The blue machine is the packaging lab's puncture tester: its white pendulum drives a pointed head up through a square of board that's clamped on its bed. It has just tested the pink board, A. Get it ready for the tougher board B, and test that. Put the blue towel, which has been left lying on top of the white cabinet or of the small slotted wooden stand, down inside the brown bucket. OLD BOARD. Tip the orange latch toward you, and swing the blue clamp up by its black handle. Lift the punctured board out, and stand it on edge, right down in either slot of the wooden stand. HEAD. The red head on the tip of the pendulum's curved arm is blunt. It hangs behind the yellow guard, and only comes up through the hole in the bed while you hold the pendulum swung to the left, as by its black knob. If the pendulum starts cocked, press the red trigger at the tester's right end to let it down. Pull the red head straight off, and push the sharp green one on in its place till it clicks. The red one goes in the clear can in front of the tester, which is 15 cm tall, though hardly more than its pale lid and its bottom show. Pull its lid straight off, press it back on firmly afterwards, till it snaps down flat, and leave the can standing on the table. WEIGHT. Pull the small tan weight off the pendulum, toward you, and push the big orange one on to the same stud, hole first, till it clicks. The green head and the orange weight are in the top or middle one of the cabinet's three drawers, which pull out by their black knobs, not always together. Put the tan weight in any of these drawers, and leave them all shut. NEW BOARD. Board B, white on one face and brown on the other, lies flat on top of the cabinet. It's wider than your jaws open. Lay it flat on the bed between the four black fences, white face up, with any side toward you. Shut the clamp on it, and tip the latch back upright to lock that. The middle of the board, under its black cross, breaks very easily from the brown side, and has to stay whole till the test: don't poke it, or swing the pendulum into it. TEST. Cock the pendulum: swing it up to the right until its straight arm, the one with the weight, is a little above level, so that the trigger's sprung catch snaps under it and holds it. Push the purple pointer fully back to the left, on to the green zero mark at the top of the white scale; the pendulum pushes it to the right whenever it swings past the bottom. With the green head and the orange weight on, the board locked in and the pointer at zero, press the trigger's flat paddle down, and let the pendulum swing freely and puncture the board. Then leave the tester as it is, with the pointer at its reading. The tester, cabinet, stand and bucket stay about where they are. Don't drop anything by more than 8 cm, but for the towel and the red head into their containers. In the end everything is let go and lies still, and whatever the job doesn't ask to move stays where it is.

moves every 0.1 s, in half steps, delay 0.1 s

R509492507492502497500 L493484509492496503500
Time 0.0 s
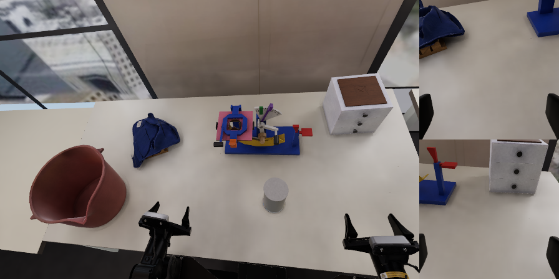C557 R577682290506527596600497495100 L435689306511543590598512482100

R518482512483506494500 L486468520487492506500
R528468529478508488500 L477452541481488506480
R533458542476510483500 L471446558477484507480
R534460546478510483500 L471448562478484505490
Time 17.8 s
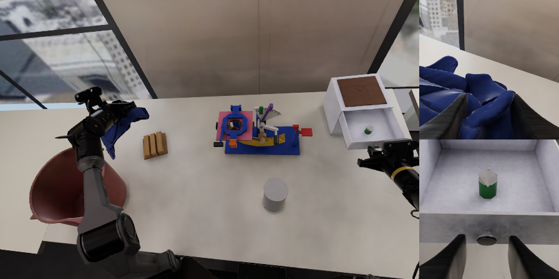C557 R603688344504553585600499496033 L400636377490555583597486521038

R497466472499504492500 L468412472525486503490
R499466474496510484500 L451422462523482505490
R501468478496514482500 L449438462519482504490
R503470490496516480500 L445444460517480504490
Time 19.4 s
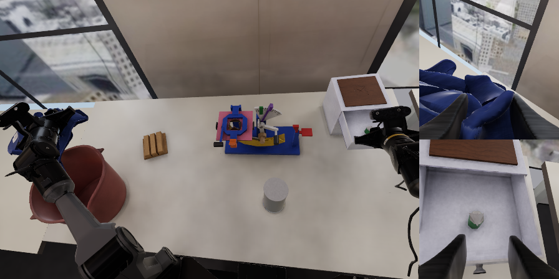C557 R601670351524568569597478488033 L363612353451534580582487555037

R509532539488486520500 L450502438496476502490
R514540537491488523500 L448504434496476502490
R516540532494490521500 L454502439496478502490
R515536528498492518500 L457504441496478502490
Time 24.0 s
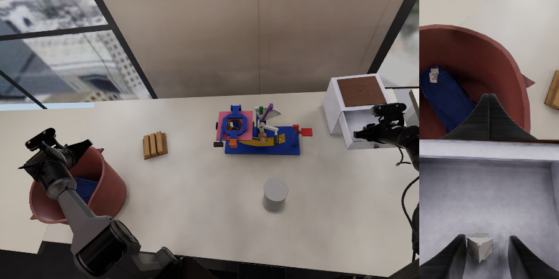C557 R605689363502576565600499498033 L362649341460576551580501560000

R488510499 L565508508491514495500
R488510497 L574512509491516495500
R490510497 L588514512489522495500
R490510497 L567512506491516495500
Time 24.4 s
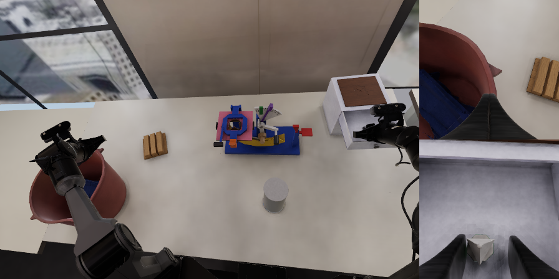C557 R605689363503575566600499498033 L374649345467578553586502552000

R490508497 L569514504491516495500
R492508497 L577518503489518495500
R494508497 L589520505489522495500
R498506496 L566516500491516495500
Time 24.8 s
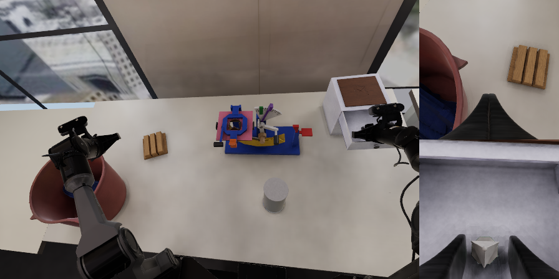C557 R604689363502575566600499498033 L386650348474580554591502541000

R498506496 L564516498491516495500
R498506496 L574518499489518495500
R500504496 L589520501489522495500
R500504496 L566518498489516495500
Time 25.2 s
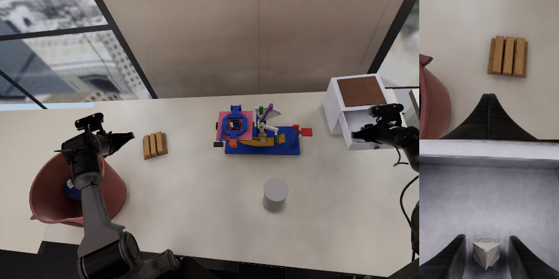C557 R604690363502576566600499498033 L397651350482582554595501531000

R500502498498500500467 L564518496490516497500
R500502498498500500467 L572520495490518497500
R502500500500500500480 L586522498489522495500
R502500500500500502480 L564518494492516497500
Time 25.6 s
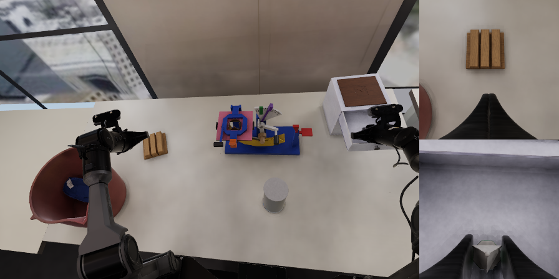C557 R604690363502576565600499499021 L409653352489584552598500519000

R502498500500500502480 L564518492492516497500
L572520493490518497500
L584524496490522497500
L562520493490516497500
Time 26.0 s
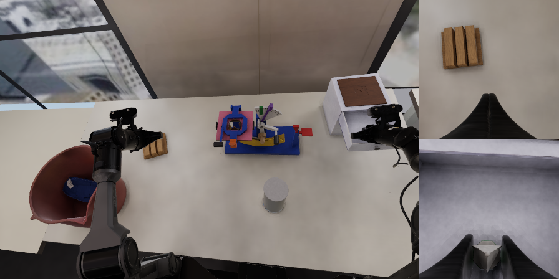C557 R603690363502576565600499499021 L421655353497586552600499508000

L562524495490516497500
L570528496488520497500
L584530498488524499500
L560524497490516499500
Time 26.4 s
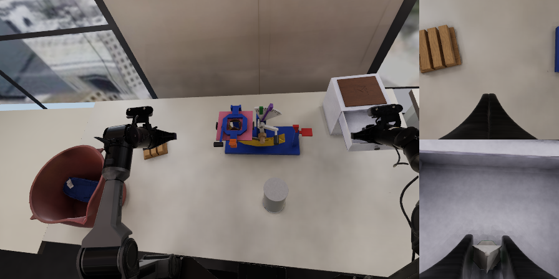C557 R603690363501576565600499499021 L432657353503587549600498496000

R502486500 L562522499492516499500
R502474500 L569520502494518499500
R502462500 L583520504494522501500
R504462503 L561514503496516500500
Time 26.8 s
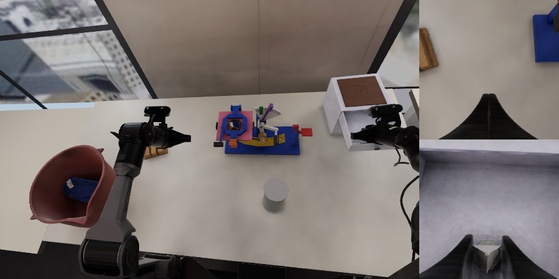C557 R603690362499577563600501500021 L444660353509589545599498484000

R509444507505502495490 L561512505498514500500
R511426507507502495490 L569514506500516500500
R511414507509504495490 L584516508500520500500
R511428507509504495490 L561512505500516500500
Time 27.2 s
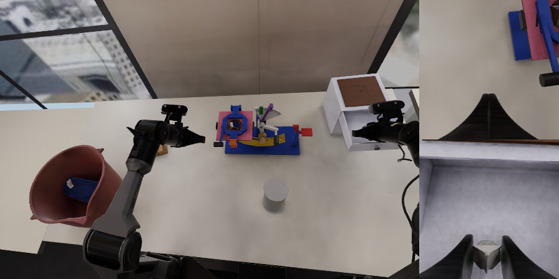C557 R602685362498579562600502500021 L456662354515589543596497474000

R509438507509504495490 L561512505500516502500
R509442505507502495490 L569512504502518502500
R509438505509502495490 L583514502504520502500
R509444507509502495490 L561512503502514502500
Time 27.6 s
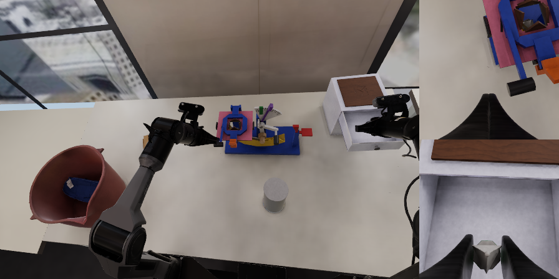C557 R603679362499579561600501500021 L467664354519589542593497463000

R509456507509502495490 L557510501502512502500
R509466507509502495490 L554510500502512502500
R509470507509502495490 L554510500504514502500
R509470507509502495490 L548510498502512500500
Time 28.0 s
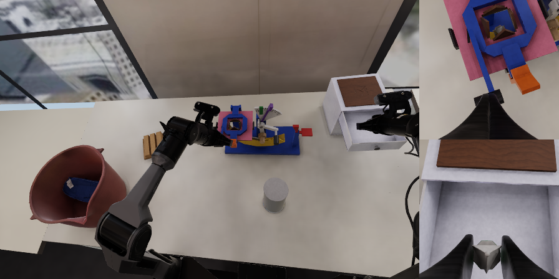C557 R602677362499579562600501500021 L476665354522588542590498456000

R511470507509504495490 L536506500502508500500
R509474507507502495490 L530506498502508502500
R507480507506502497490 L526504499502506502500
R505488505 L524504499502506502500
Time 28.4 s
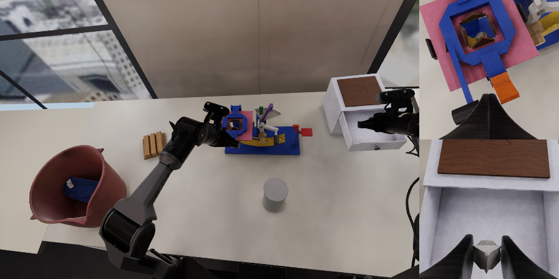C557 R603674362500577563600500500021 L483667354525587541587498451000

R502496502 L520504500
L520506498502504502500
L518506498
L516504498500504502500
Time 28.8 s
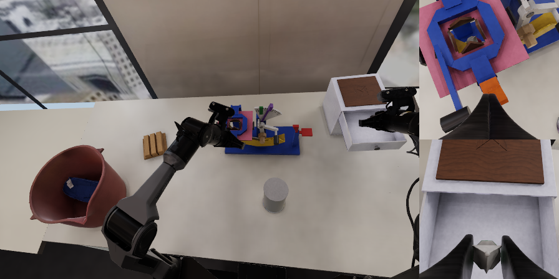C557 R604673363501576565600499499021 L487667354526587542585499448000

L510504499
L506504499
L502504498
L502504498
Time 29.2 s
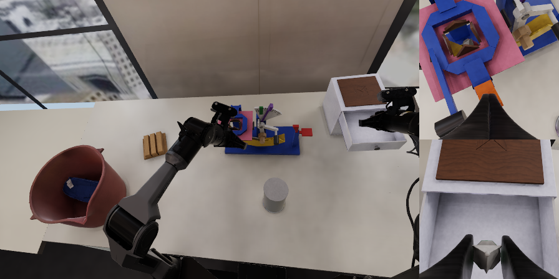C557 R604673363501576565600499499021 L488667354527587542585499447000

L502504498
L502504498
hold
hold
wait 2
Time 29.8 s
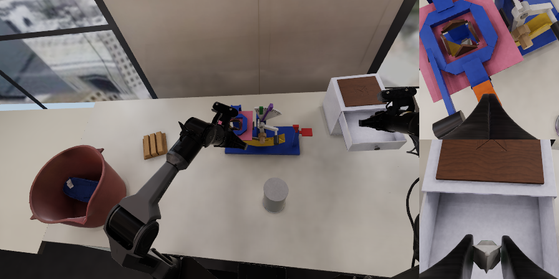C557 R604673363501576565600499499021 L489668354527587542585499447000

hold
L498516500
L498532502500498498500
L498542496
L497546490
L496540480
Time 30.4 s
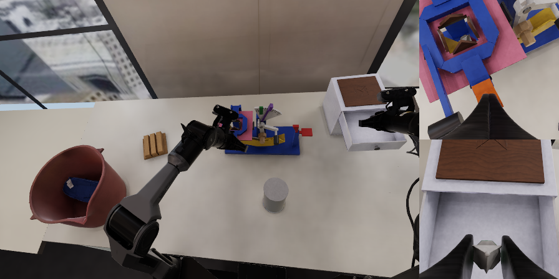C557 R604673363501576564600499499021 L488672353526587541585500447000

L496530470
L494532466
L494532466
L495532474
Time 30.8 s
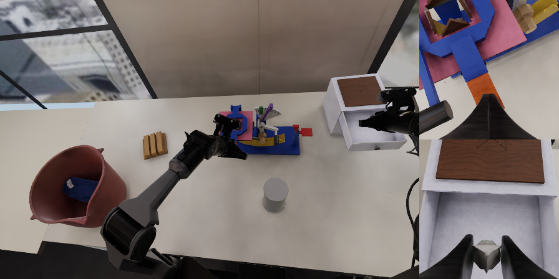C557 R604673363501576564600499499021 L488678350526587541585499447000

L496530480
L496512480
L493494477
L490476469
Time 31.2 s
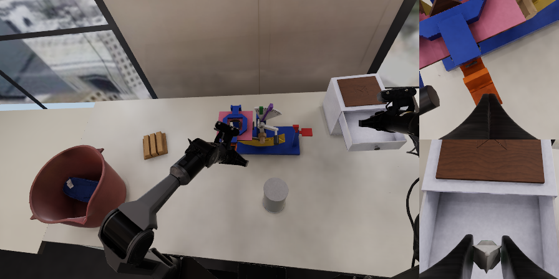C557 R604673363501576564600499499021 L488682346526587541585499447000

L488464465
L488474471
L490488481
L493498489
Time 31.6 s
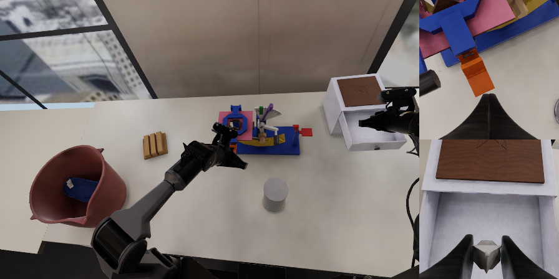C557 R604673363501576564600499499021 L487677343527587542585499447000

L495500491
L495500491
L493500493
L495500495
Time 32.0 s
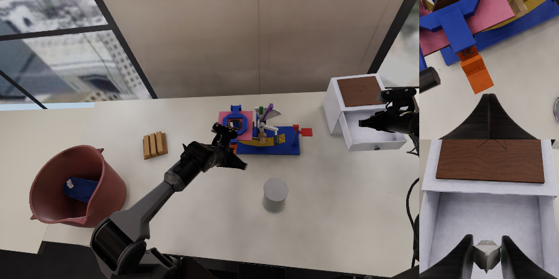C557 R604673363501576564600499499021 L487677342527587542585499447000

L498500496
hold
hold
hold
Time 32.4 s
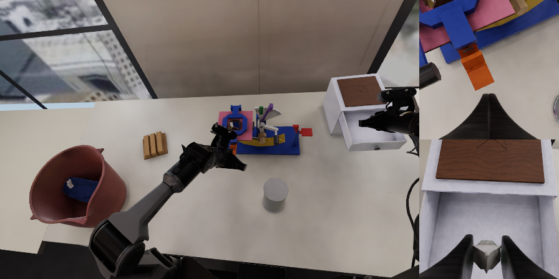C557 R604673363501576564600499499021 L486677342527587542585499448000

hold
L494498501504508500500
L488498501508514499500
L482494504518526498500
L481490510526532495500
L477486513534532496540
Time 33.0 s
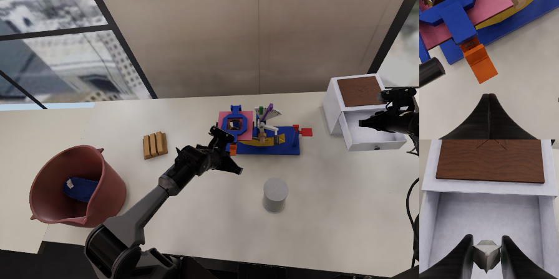C557 R604673363501576564600499499021 L483678341530585543580502440000

L476482517540530499540
L476482519543526503540
L474482519543524507520
L474484519544522511506
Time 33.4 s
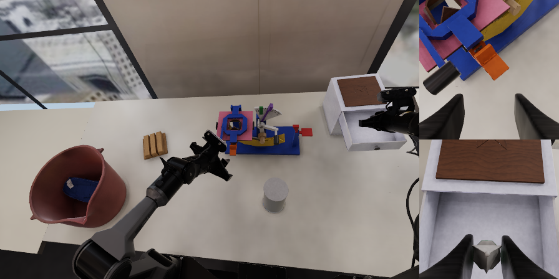C557 R604673363501576564600499499021 L479676342538576553568516428048

L474486519544520513500
L478486519544518515500
L478486519544516517500
L482486516545514519500
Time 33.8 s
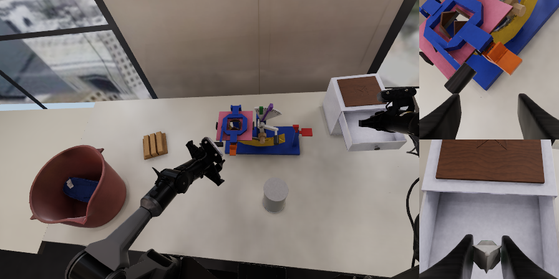C557 R604673363501576564600499499021 L475675343540566564556538426051

L486486516543514521500
L488486514543514521500
L492486513543516525500
L495488511542516527500
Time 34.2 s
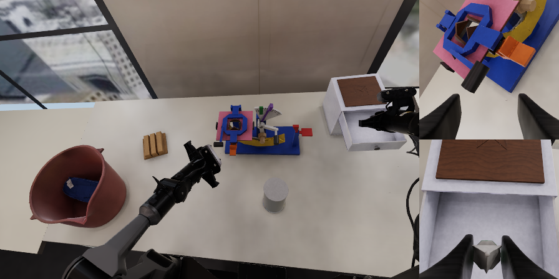C557 R604673363501576564600499499021 L472675345539555574545559432051

L497488510542516527500
L499490510542514529500
L499492510540512527500
L495494513538510530500
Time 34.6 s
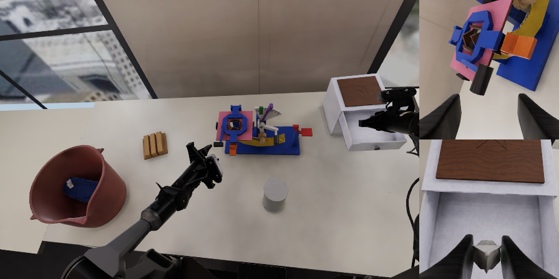C557 R604673363501576564600499499021 L472674345539545581526579444051

L493500513536508530500
L492506513532506532500
L492508513528504533500
L491508511523502527500
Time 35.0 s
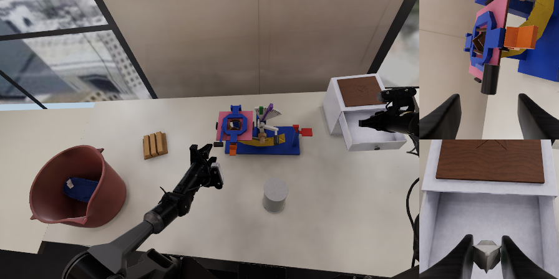C557 R604673363501576564600499499021 L471673346537535586508591460051

L491508511519500522500
L493506509510498513500
L495506507505498507500
L497506506
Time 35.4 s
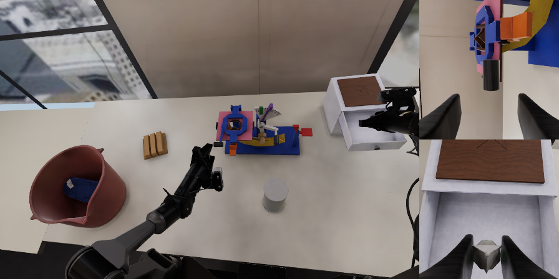C557 R604673363501576564600499499021 L470674347535531588497595469051

L497506506
L497506506
L497506506
L498504504
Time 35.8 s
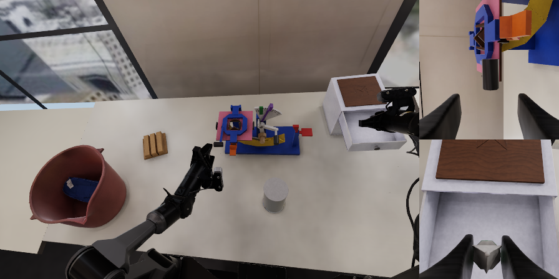C557 R604673363501576564600499499021 L470674347535530589496595469051

L498502502
hold
hold
hold
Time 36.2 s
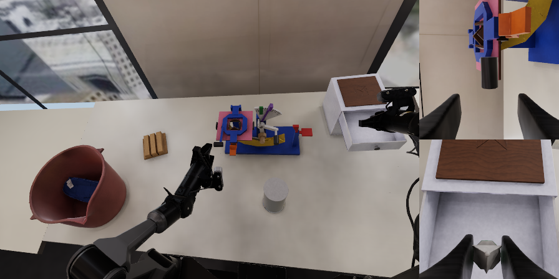C557 R604673363501576564600499499021 L470674348534530589496595469051

hold
L506506517
L510510533
L513506543
L515498544
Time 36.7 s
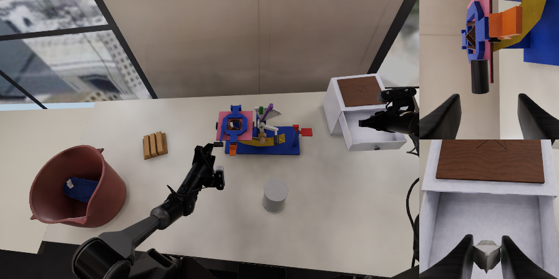C557 R604673363501576564600499499021 L471677350534533588495594467051

L514494537505498495500
L512492531505498495500
L507490525
L507488521
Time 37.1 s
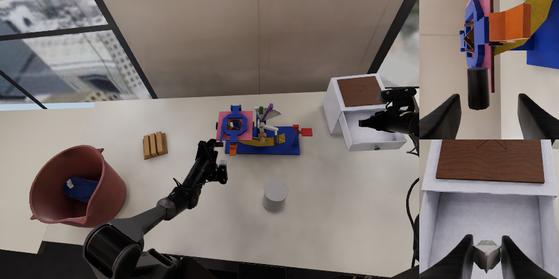C557 R604673363501576564600499499021 L473679355533532589495595468051

L506490515
L504488516
L503488512
L503486510
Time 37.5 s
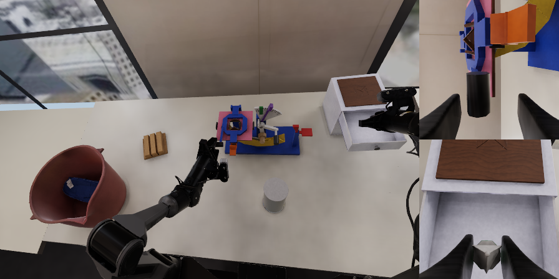C557 R604673363501576564600499499021 L473679357533532589496595468051

L501486508
L501486508
L501486508502500498460
L501486508504500498460
